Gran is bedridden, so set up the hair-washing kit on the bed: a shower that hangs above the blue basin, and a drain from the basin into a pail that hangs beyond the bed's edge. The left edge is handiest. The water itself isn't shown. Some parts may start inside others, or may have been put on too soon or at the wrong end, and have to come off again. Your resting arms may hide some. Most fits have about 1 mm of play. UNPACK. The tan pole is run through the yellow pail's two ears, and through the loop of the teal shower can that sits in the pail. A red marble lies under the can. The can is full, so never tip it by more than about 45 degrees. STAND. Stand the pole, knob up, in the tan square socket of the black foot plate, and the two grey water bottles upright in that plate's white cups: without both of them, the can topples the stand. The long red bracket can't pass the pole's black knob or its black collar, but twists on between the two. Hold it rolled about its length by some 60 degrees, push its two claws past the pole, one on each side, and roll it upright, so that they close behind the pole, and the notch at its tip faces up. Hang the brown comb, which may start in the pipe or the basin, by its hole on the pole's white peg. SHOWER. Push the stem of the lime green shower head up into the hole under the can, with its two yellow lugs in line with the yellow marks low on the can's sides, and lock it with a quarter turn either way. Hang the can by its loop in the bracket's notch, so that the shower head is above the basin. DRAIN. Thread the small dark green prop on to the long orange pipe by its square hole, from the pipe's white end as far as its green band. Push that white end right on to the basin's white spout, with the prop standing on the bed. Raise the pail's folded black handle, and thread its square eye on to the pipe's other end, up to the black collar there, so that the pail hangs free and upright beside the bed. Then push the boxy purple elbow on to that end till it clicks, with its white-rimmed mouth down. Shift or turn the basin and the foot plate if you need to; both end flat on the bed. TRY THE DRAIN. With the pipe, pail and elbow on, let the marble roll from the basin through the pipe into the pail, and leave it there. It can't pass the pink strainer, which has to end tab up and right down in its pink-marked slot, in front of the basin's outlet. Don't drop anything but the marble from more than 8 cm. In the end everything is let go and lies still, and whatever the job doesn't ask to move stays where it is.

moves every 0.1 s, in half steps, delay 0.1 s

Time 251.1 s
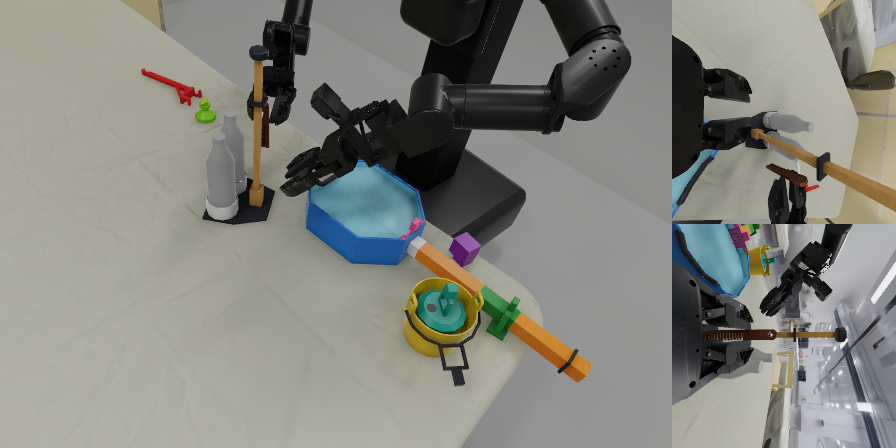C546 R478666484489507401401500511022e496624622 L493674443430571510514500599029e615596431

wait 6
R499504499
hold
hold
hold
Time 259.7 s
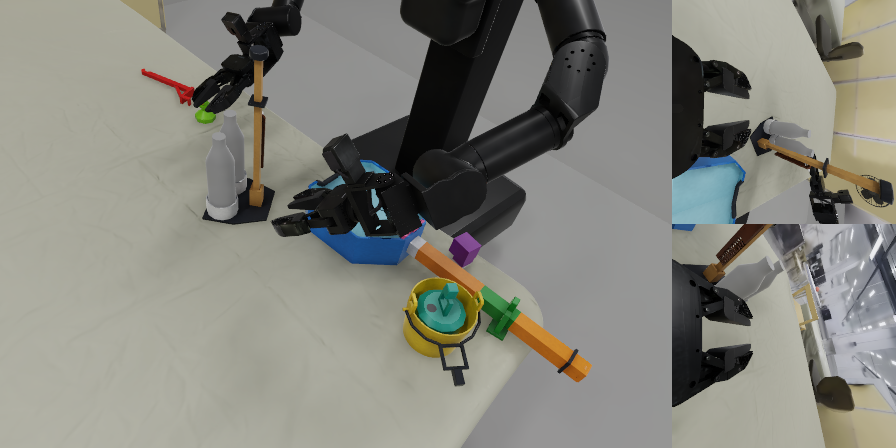C546 R436680508444534424427523564036e496619629 L493671417428557539547500588042e606598432

R456520544508524486500
R462514535507518490500
R464512535507518490500
R458518545508524486500e506504500
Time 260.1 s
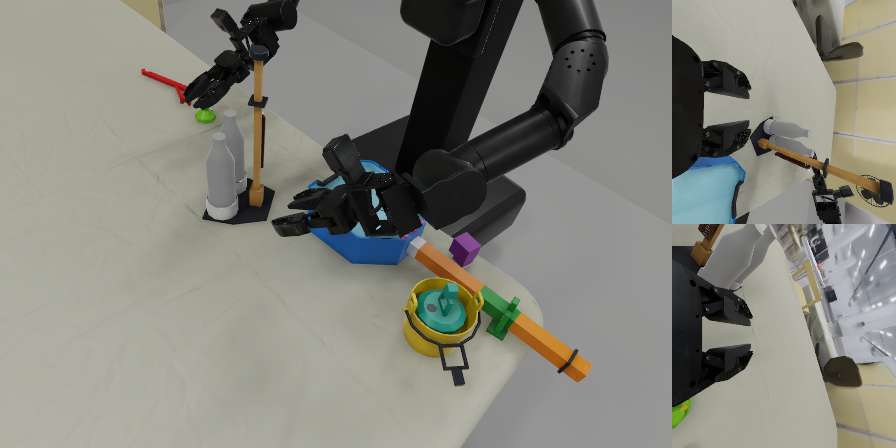C546 R428683516437543435440526576036e496618630 L493671417428557539547500588042e606598432

R466510534505518489500e508506500
R467512535505520489500
R460518545508524486500
R467512535507518490500
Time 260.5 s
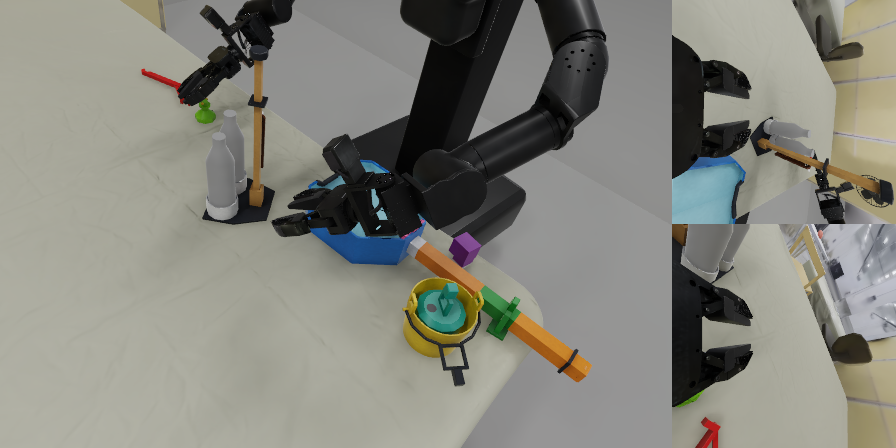C546 R421687524433553448455527585036e496618630 L493671417428557539547500588042e606598432

R464510538507520490500
R459518549508524486500
R464512538504518490500
R466510539505520491500
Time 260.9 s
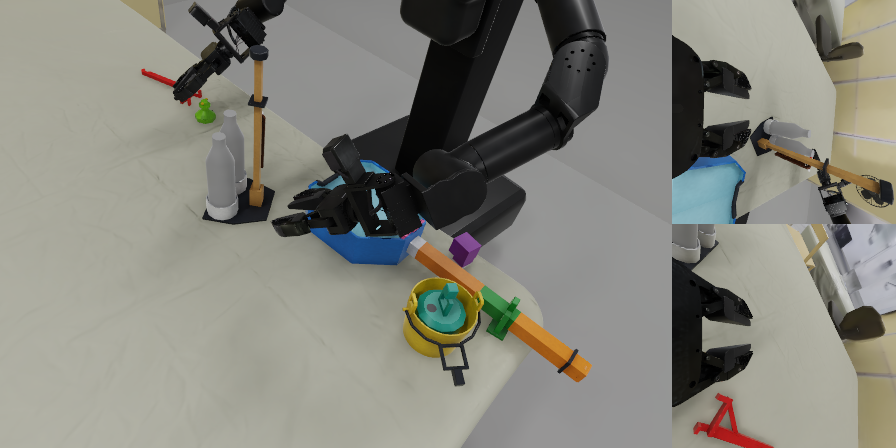C546 R414690533431561461471526592036e495618629 L493671417428557539547500588042e606598432

R465520552508526486500
R467512541505520489500
R466510542507520490500
R466518553508524486500e499512483
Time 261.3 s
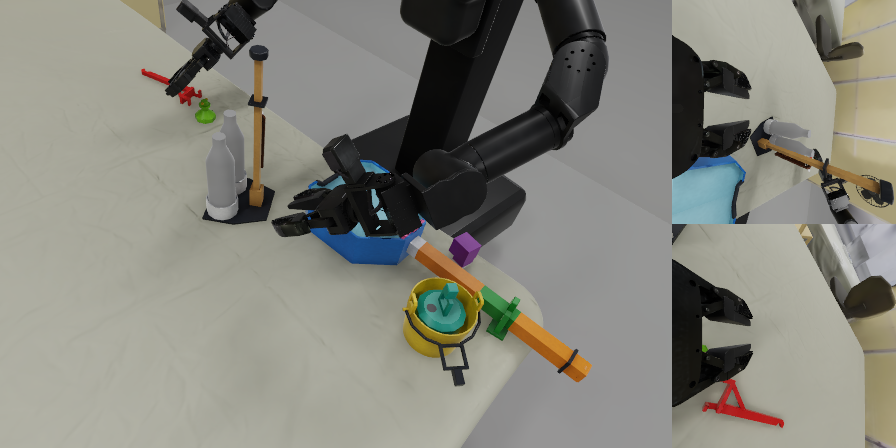C546 R408693543432569475488523597036e494619627 L493671417428557539547500588042e606598432

R472512542505518489500e500512486
R473512546505520489500
R471516558507524487500
R475512548507520490500
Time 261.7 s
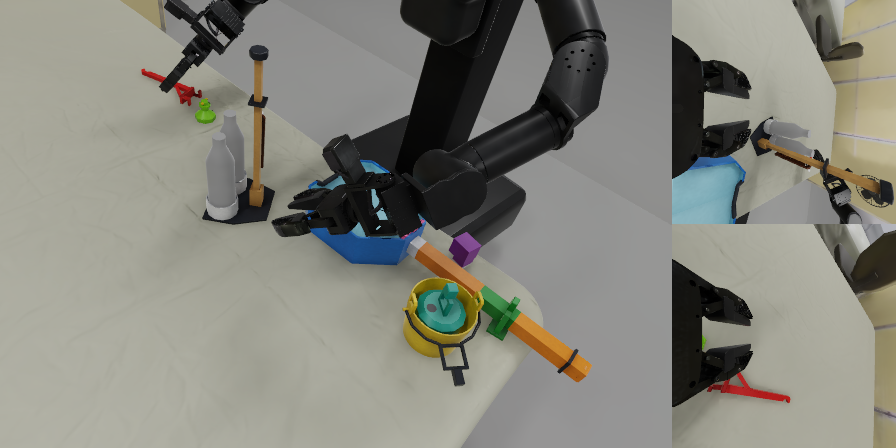C546 R403697553436576489505518598036e493620625 L493671417428557539547500588042e606598432

R480510539505516491500
R486512539504516490500
R485512546505518491500
R485512546505518491500
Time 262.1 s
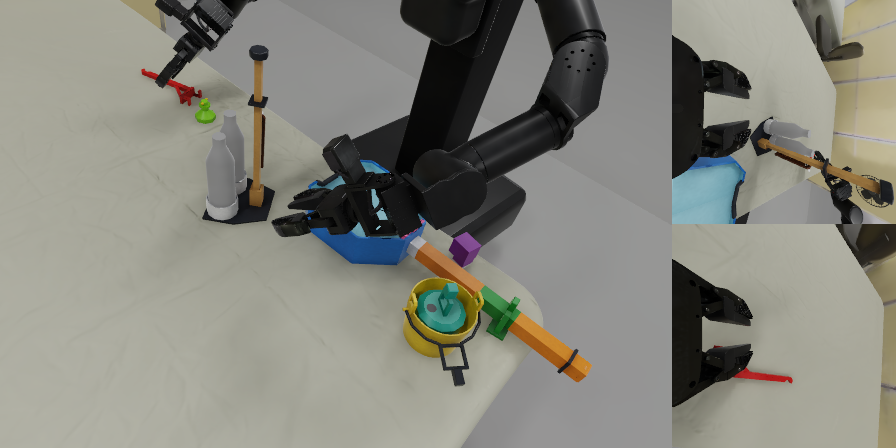C546 R399699563441581501519513597036e491620623 L493671417428557539547500588042e606598432

R489516556505520489500
R489516564507520487500
R491514557505518489500
R493508548504516493500
